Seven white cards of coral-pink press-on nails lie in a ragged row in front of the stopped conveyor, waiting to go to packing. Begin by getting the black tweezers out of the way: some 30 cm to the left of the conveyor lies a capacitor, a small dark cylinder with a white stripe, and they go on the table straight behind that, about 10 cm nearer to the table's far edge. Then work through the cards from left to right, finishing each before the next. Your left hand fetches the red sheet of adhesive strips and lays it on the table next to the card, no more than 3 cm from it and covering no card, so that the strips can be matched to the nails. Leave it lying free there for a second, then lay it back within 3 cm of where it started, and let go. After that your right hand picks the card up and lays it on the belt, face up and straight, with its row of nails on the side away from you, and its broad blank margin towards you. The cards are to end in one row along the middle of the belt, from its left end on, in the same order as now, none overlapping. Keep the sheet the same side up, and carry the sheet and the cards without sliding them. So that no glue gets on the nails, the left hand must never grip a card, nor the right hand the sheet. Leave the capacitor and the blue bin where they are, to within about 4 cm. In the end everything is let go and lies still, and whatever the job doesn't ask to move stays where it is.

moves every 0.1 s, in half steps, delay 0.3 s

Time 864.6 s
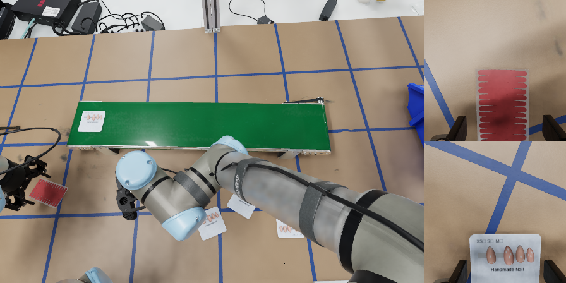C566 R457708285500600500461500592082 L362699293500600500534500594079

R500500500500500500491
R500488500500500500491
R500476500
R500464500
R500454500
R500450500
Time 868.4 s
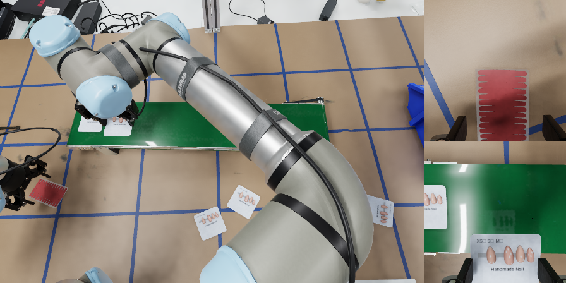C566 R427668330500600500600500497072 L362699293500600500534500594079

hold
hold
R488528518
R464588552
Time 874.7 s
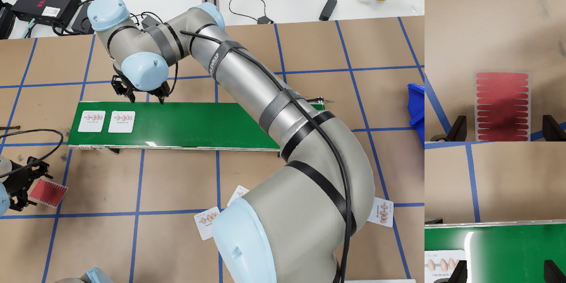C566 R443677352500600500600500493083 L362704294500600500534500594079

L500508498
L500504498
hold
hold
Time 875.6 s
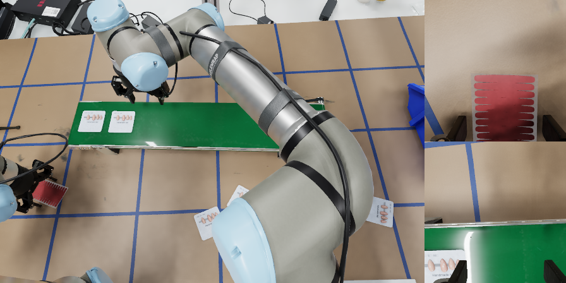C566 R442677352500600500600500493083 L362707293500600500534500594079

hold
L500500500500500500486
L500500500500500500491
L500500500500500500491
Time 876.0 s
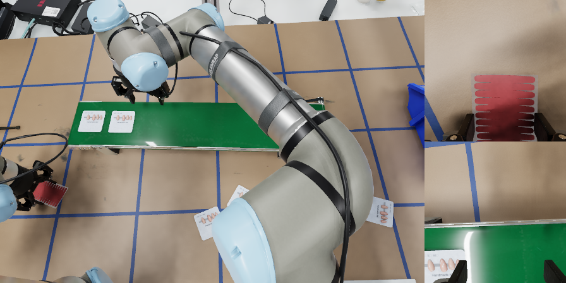C566 R443677352500600500600500493083 L362707293500600500534500594062

L500500500500500500491
L500488500
L500476500
L500464500
L498456502
L498452504
L498462504
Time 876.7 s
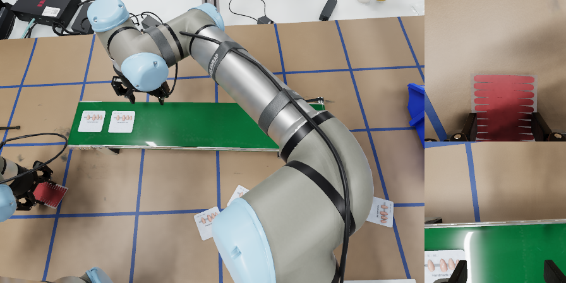C566 R443677352500600500600500493083 L362706293500600499534501594059

L498472502
L500482502
L500490502
L498494502
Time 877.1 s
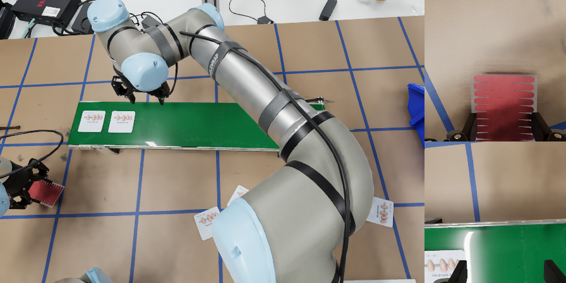C566 R443677352500600500600500493083 L362701293500600499534501594059

L498496502
L498496502
hold
hold
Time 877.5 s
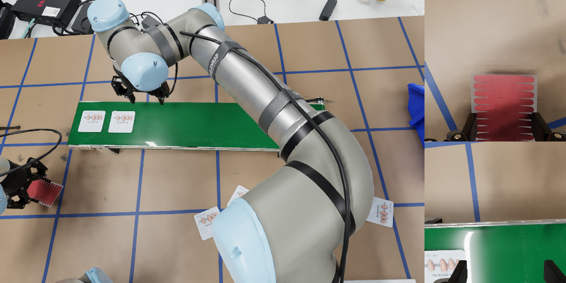C566 R443677352500600500600500493083 L362700293500600500534500594059

L508500502500504500490
L530502508500518500490
L564502516500538498490
L604502522500562498490
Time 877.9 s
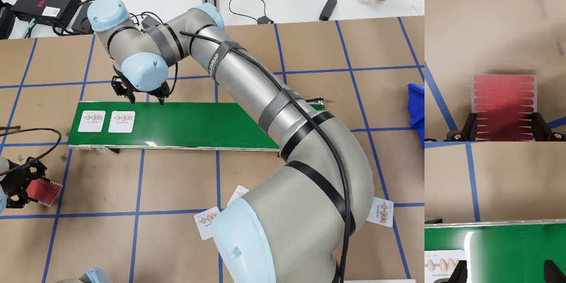C566 R443677352500600500600500493083 L362700293500600500534500594059

L648502522500586500490
L688502517500608500490
L722502507500630500490
L748502491500646500490
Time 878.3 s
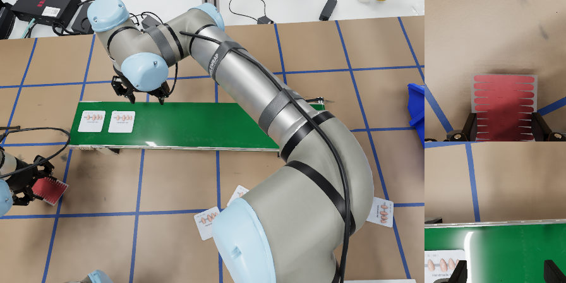C566 R443677352500600500600500493083 L370699296500600500550500587059

L766502469500660500490
L708502467500626500490
L712502447500632500490
L712502427500636500490
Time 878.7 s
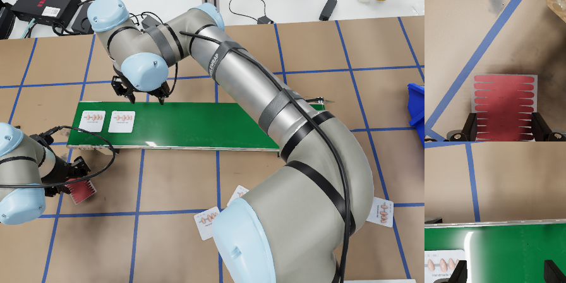C566 R443677352500600500600500493083 L393699297500600500584500555059

L724502403500650500490
L728502383500660500490
L716502367500660500490
L694502359500652500490
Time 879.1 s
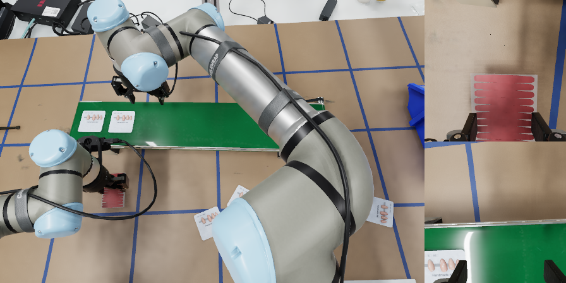C566 R443677352500600500600500493083 L420699292500600500600500500059

L666502359500640502490
L636502370500622502490
L604502388500600502490
L572502414500572502490
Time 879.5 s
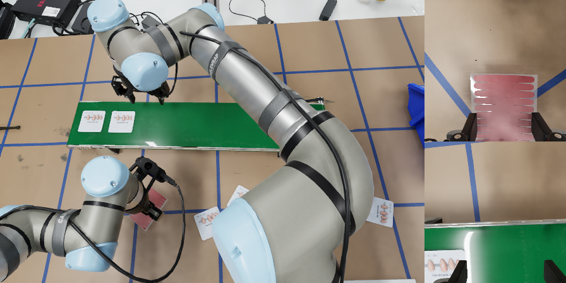C566 R443677352500600500600500493083 L450699276501600500574500433059

L544502442500546500490
L524502466500526500490
L512502482500514500490
L504502490498506500490
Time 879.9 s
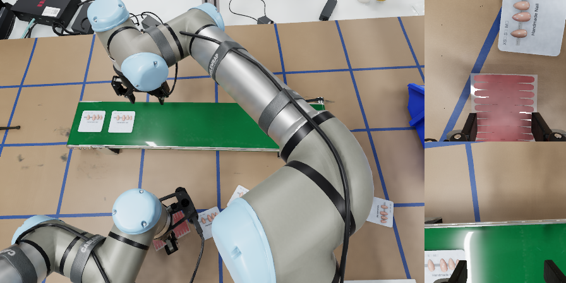C566 R443677352500600500600500493083 L462699263500600500543500410059

L502504494
L500504496
L500502496
hold
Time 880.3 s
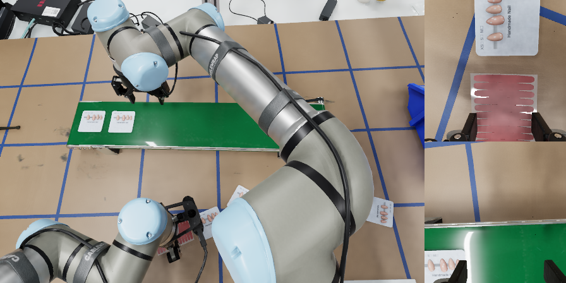C566 R443677352500600500600500493083 L463699261500600500538500407059

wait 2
L502514500
L508540500
L510554500
L508548500
L506534500
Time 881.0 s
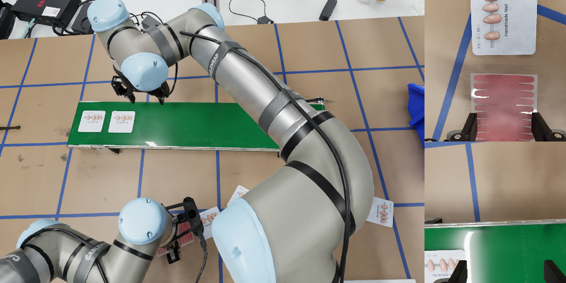C566 R443677352500600500600500493083 L463700261500600499537499407059

L502518500
L502508500
hold
hold
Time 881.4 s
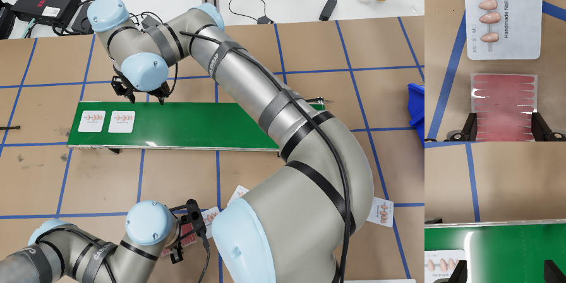C566 R443677352500600500600500493083 L464706261500600499537499407059

hold
hold
L498498500502500500520
L498498500500500500520
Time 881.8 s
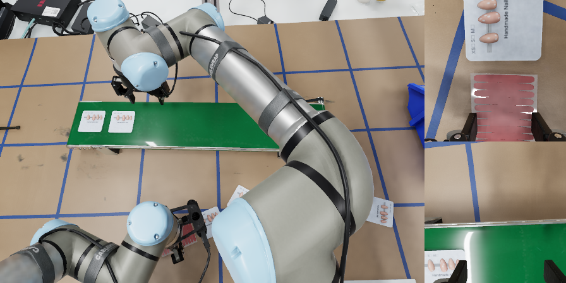C566 R443677352500600500600500493083 L464706261500600500538500407059

L498486500500500500520
L500474502500500500520
L500464500500500500510
L500456504
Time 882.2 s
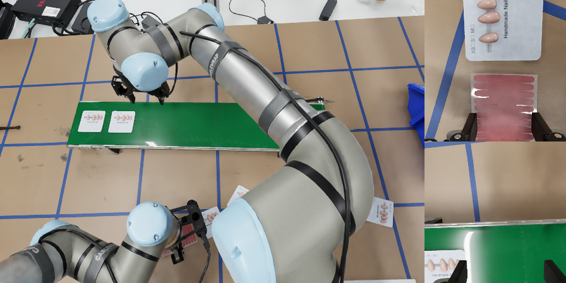C566 R443677352500600500600500493083 L464706261500600500538500407064

L500452502
L500464502
L500474502
L500486502
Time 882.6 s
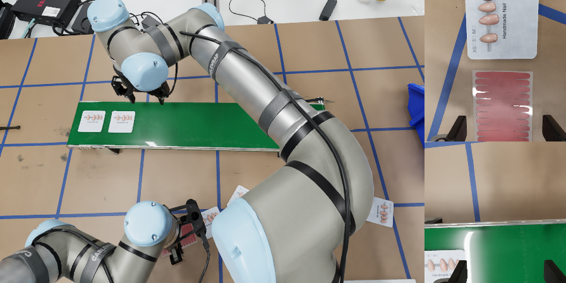C566 R443677352500600500600500493083 L464703260500600500538500407079

L500492502
L500496502
hold
hold
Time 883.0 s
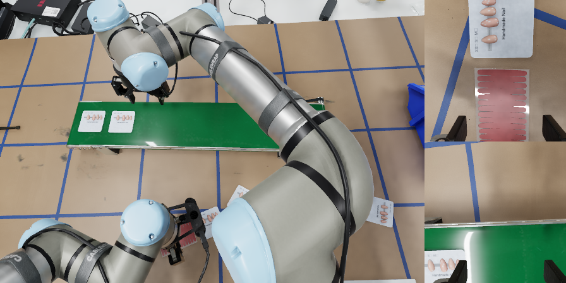C566 R443677352500600500600500493083 L464699260500600500538500407079

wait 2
L500518502
L500550502
L500566500
L500560496
L500544496
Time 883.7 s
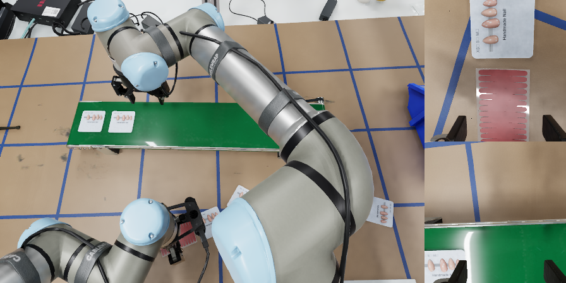C566 R443677352500600500600500493083 L464699261500600500538500407079

L498526496
L500514496
L498508496
L500504496
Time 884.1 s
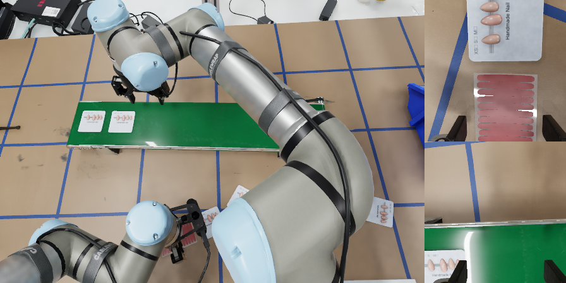C566 R443677352500600500600500493083 L464706261500600500538500407079

L500502496
hold
hold
hold
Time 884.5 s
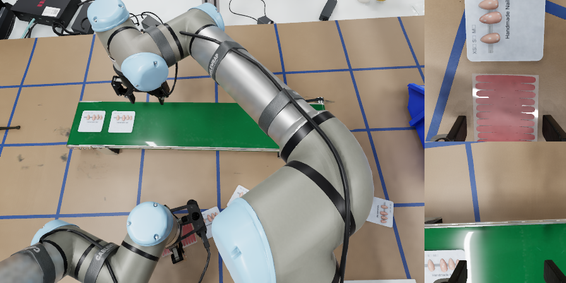C566 R443677352500600500600500493083 L464707261500600500538500407079

L500500500500502500471
L500500500500502500471
L500500500500502500471
hold
L500500500500500500486
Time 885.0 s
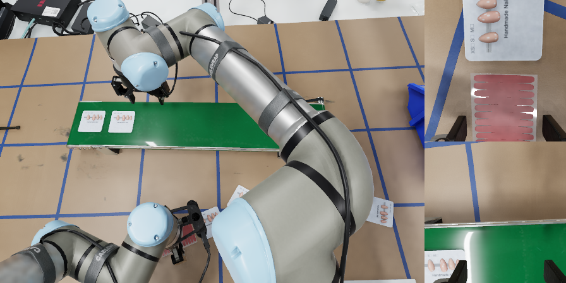C566 R443677352500600500600500493083 L464707261500600500538500407079

L500500500500500500491
L500500500500500500491
L500500500500500500491
L500488500
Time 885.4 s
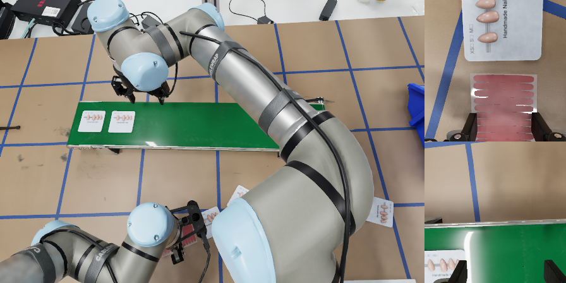C566 R443677352500600500600500493083 L464707260500600500537500407059

L500476500
L500466502
L500456504
L500452504
L500462502
L500474502
L500484502
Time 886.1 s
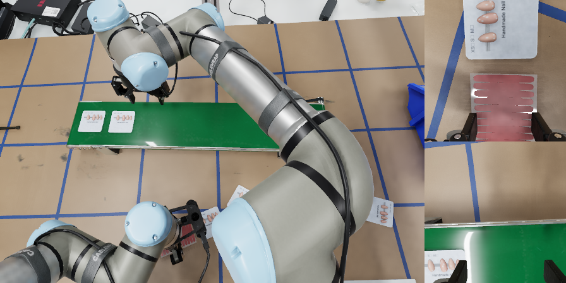C566 R443677352500600500600500493083 L464704260500600500537500407059

L500492504
L502494504
L502496504
L500498504
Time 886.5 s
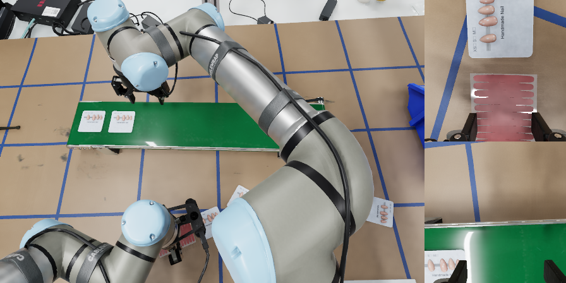C566 R443677352500600500600500493083 L464700260500600500537500407059

L500498502
hold
hold
L496500506500496500490
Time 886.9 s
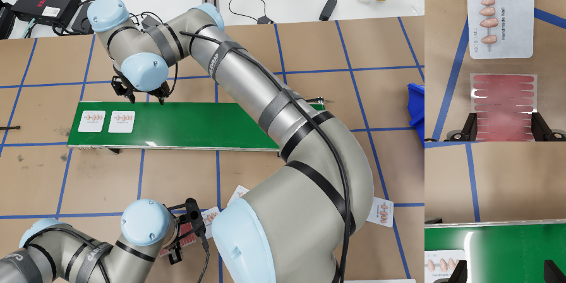C566 R443677352500600500600500493083 L464700261500600500537500407059

L484500520500482500490
L464502542500462500490
L438502570500438500490
L410502594500414500490
L378502616500392500490
L346502629500370500490
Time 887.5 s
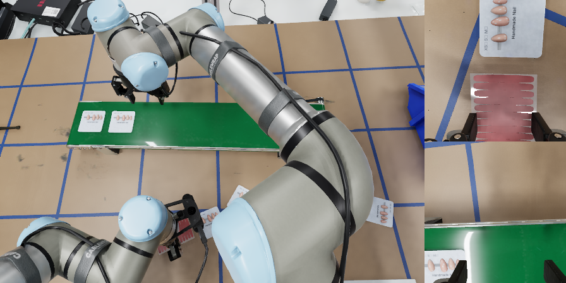C566 R443677352500600500600500493083 L462699264500600500546500411059

L312502635500354500490
L282502631500340500490
L324502597498376500490
L306502587498370498490
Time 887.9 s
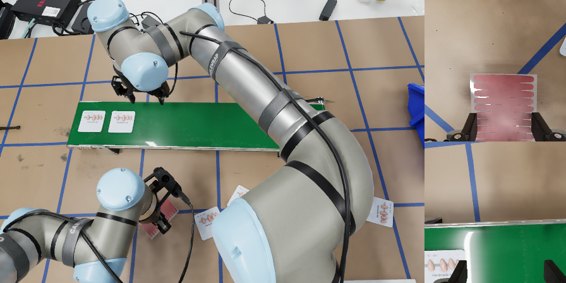C566 R443677352500600500600500493083 L449700276500600500576500436059

L288502573500364498490
L260502563500350498490
L240502547500340500490
L296502529500376500490
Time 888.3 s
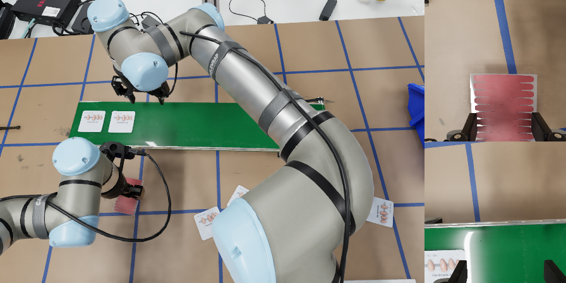C566 R443677352500600500600500493083 L423700292500600500600500496059

L296500511498378500490
L304500497498384500490
L304500485498384500490
L314502477500392500490
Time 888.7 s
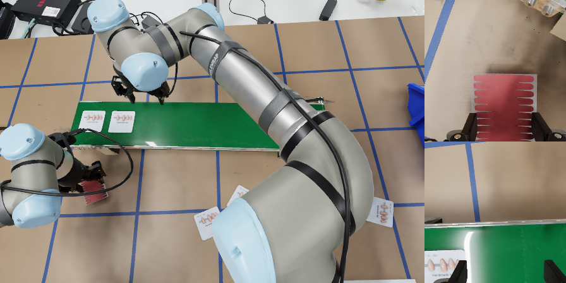C566 R443677352500600500600500493083 L394700297500600500585500553059

L342502473500408500490
L382502474500430500490
L424502482500456498490
L456502488500474498490
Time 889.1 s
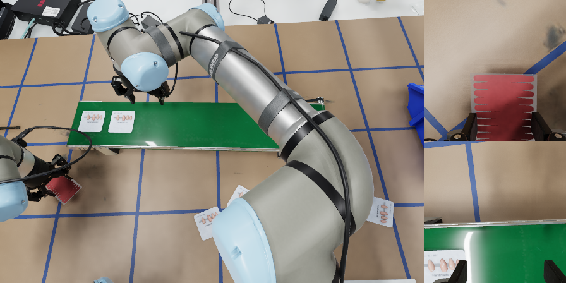C566 R443677352500600500600500493083 L371699296500600500552500586059

L478502494500486498490
L490502496500494500490
hold
hold
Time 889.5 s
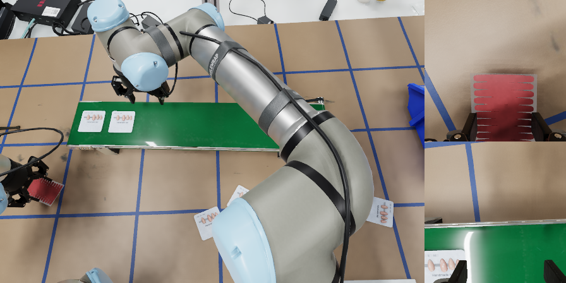C566 R443677352500600500600500493083 L362699294500600500535500594059

hold
L502516500
L502542500
L502554500
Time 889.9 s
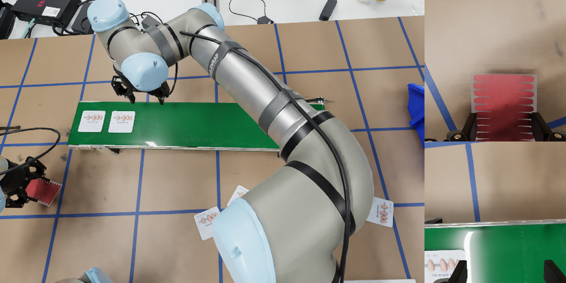C566 R443677352500600500600500493083 L361699294500600500534500594059

L502548500
L504534500
L504520500
L504510500
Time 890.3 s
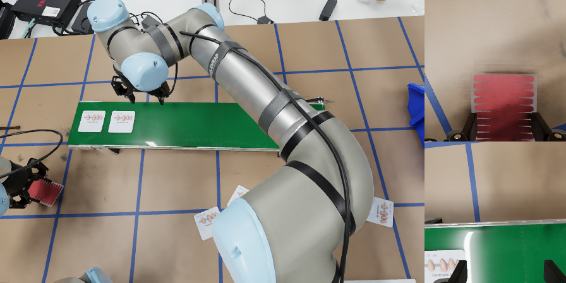C566 R443677352500600500600500493083 L361704294500600500534500594059

L502504500
hold
hold
L502500500500500500520
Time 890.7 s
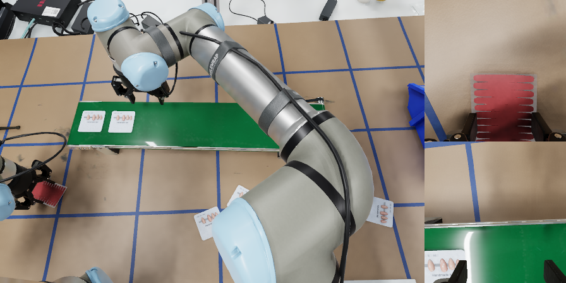C566 R443677352500600500600500493083 L361706294500600500534500594059

L502500500500500500520
L500488500500500500520
L500476500500500500520
L500464500500500500510
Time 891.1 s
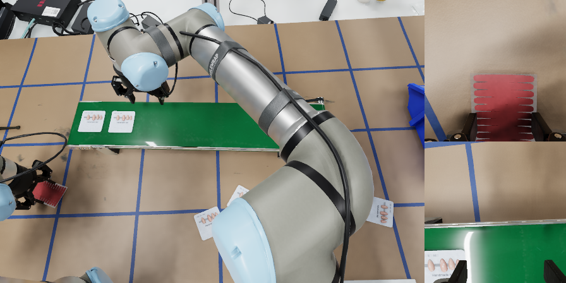C566 R443677352500600500600500493083 L362706294500600500534500594059

L498454500
L498450502
L498460502
L498472502
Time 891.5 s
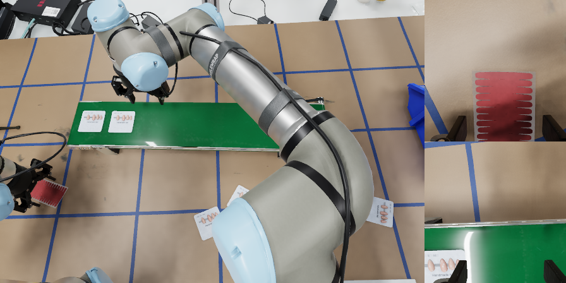C566 R443677352500600500600500493083 L362704293500600500534500594079

L498482502
L498490502
L498494502
hold
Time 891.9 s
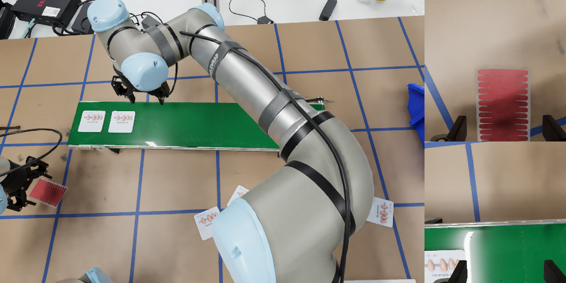C566 R443677352500600500600500493083 L362700293500600500534500594079

hold
hold
hold
hold
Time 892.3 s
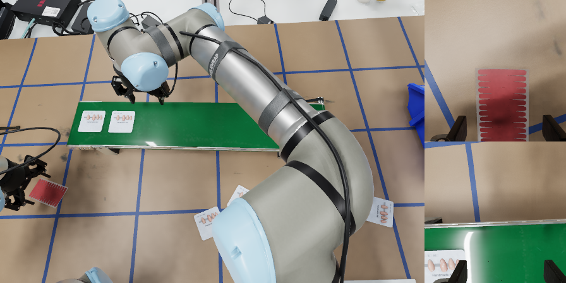C566 R443677352500600500600500493083 L362699294500600500534500594079

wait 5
R502500498
R504502488500498500500
R508504474500494500500
R514506456500490500500
R520510436500486500500
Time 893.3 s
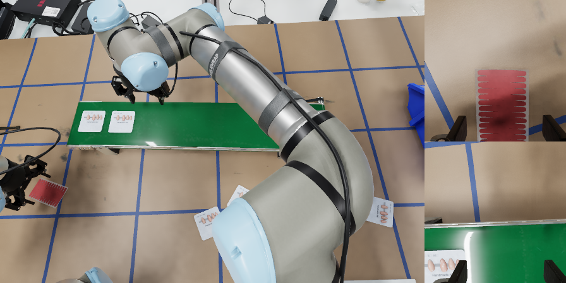C566 R443677352500600500600500493083 L362699294500600500534500594079

R530516416500482500500
R540522394500480500500
R552526374500476500500
R564532356500474500500
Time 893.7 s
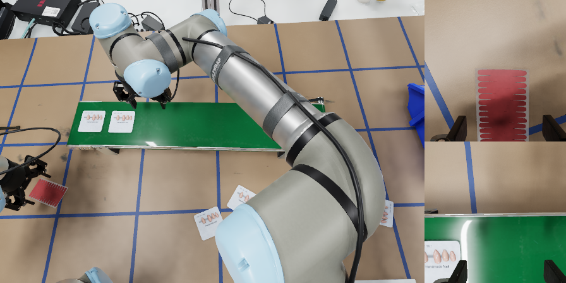C566 R444679347500600499600500496083 L362699294500600500534500594079

R575538338500472500500
R587542324500470500500
R599546312500470500500
R609550302500470500500
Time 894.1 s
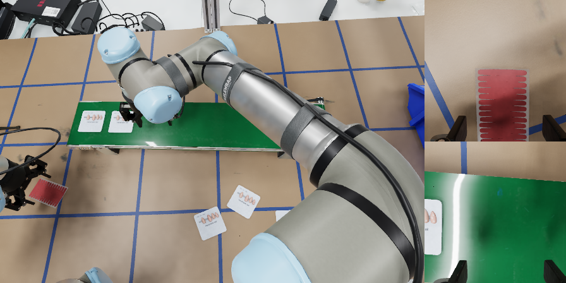C566 R450682333500600499600500506083 L362699294500600500534500594079

R615552298502470500500
R619554300502472502500
R619552306502472502500
R617550316500474500500
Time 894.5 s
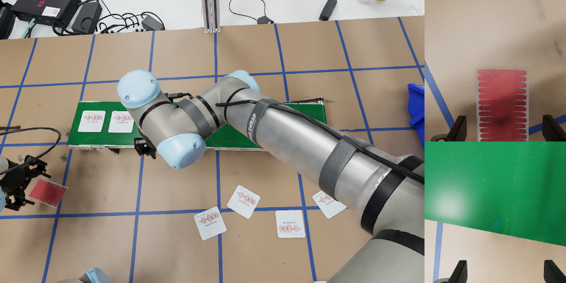C566 R461687311500600499598500518083 L362699294500600500534500594079

R609546332500478500500
R598540354500480500500
R580534382500484500500
R560524414500488500500
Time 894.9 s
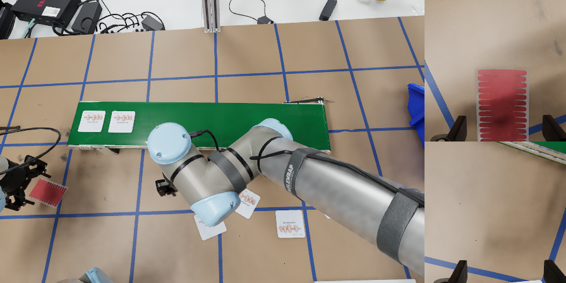C566 R477694285500600500595500530083 L362699294500600500534500594079

R538516444500492500500
R522508468
R510504484
R504500492
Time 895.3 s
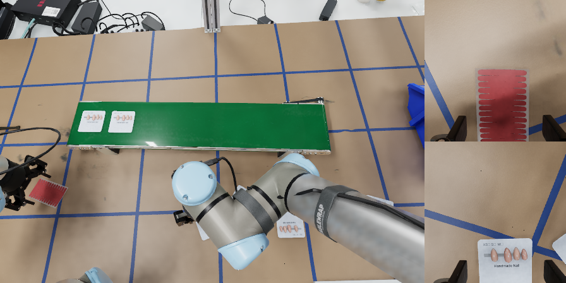C566 R486698273500600500593500536083 L362699294500600500534500594079

R502500496
hold
hold
hold
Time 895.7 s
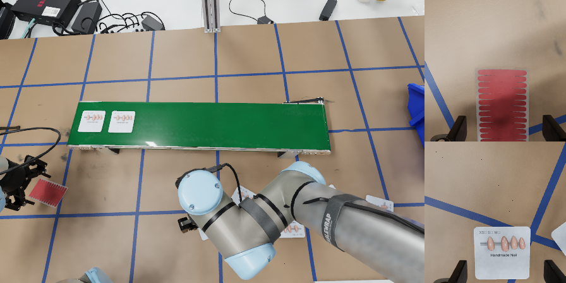C566 R488699270500600500593500537083 L362699294500600500534500594079

R498518500
R498554500
R498574498
R498566498
R500548498
R500528498
R500516498
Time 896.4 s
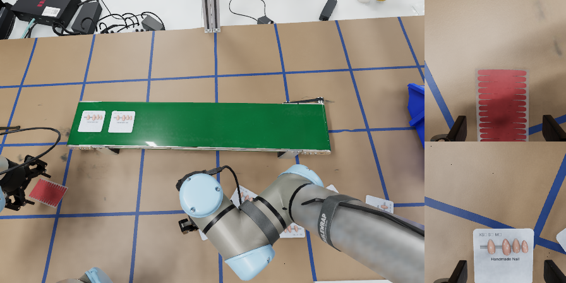C566 R488703270500600500593500537083 L362699294500600500534500594079

R500508500
R500506500
hold
hold
